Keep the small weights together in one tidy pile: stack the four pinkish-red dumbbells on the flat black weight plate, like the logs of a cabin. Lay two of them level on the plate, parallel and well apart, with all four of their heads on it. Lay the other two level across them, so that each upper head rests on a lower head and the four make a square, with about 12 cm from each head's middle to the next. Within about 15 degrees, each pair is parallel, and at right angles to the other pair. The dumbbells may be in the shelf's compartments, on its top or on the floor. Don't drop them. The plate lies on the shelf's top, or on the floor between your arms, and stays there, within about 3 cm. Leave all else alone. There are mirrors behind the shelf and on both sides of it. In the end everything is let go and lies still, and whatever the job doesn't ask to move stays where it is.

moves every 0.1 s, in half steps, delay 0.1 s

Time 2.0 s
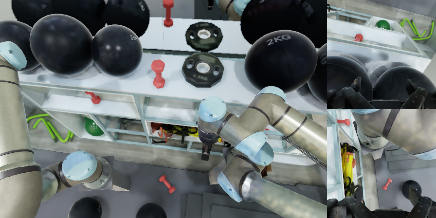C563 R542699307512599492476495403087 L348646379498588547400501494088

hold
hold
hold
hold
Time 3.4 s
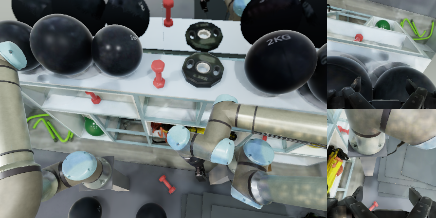C563 R541716287543589487501485401087 L348646379498588547400501494088

R558594401502458455500
R579598404507456452500
R598598414513454452500
R614596429519452454500
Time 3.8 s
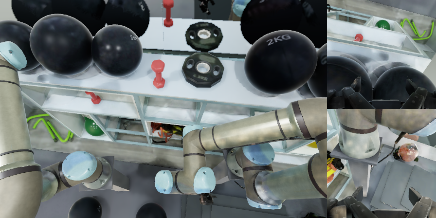C563 R553733270569572504523484404087 L348646379498588547400501494088

R627592447526452458500
R635586468529452461500
R637578489532454467500
R630568508530456471500
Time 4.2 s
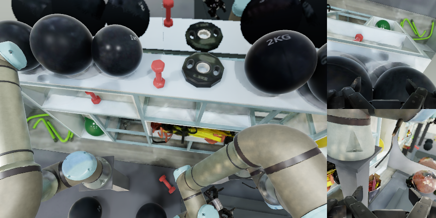C563 R576750261580548537547489412087 L348646379498588547400501494088

R621560523530460476500
R609550537529462481500
R593540541526468484500
R573530539522472488500
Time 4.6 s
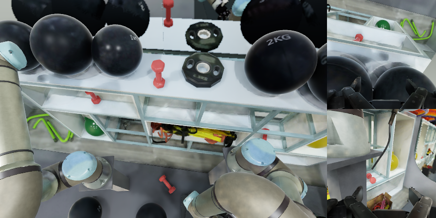C563 R598761265572527564567496426087 L348646379498588547400501494088

R552520532515480492500
R530512520510488498500
R513506510504496498500
R503502503
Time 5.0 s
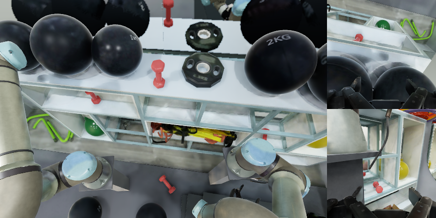C563 R607764270565517574575500434087 L348646379498588547400501494088

hold
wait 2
R506506500500498500500
R524526498499496501500
R554554498499492504500
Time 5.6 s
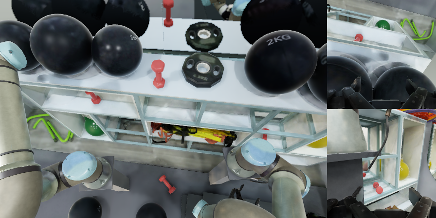C563 R608765270565516574575499434087 L348646379498588547400501494088

R584582505497488506500
R608602520497484506500
R627618540496480504500
R639626565496478504500
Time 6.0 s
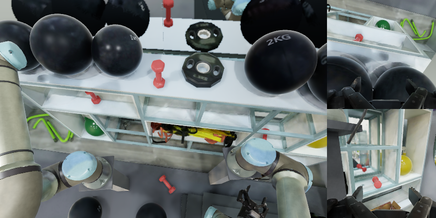C563 R624780272558520579580501440087 L348646379498588547400501494088

R641628595496478504500
R632624625497478503500
R616616651497478503500
R592604667497478500500
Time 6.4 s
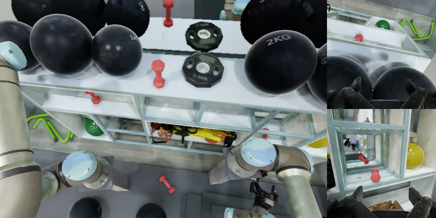C563 R649803291546523586588501452087 L348646379498588547400501494088

R567590671497480500500
R540574662499482499500
R520556642499484499500
R506540610499488499500
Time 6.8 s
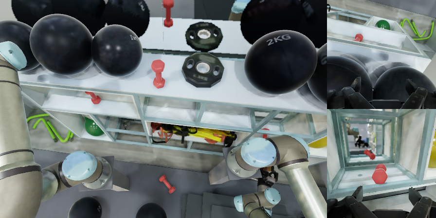C563 R660819321535524590593500464087 L348646379498588547400501494088

R501524569500494500500
R499510530
R499502507
hold
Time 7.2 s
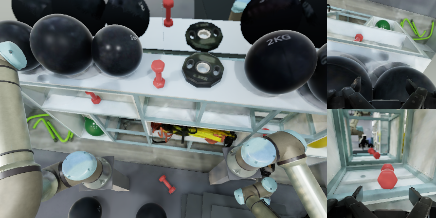C563 R661823333532524592594500467087 L348646379498588547400501494088

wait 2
R506502511501500499491
R510504521503502497491
R516506529501502496492
R510506521
